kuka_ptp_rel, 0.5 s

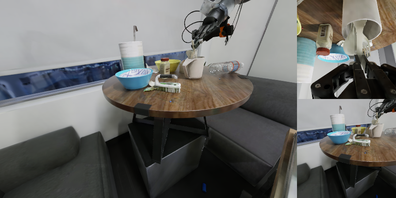R joints 14 -11 -32 -122 41 99 -114, 489 17 157, 7 73 -68, -100 7 -2, 11. Camera 184 489 168, 74 -47 -47, -57 -82 -7

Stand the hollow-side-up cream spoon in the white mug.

PTP_REL {A1 -0.29, A2 0.00, A3 0.28, A4 0.06, A5 0.04, A6 -0.12, A7 0.04}
GRIP(0.3)
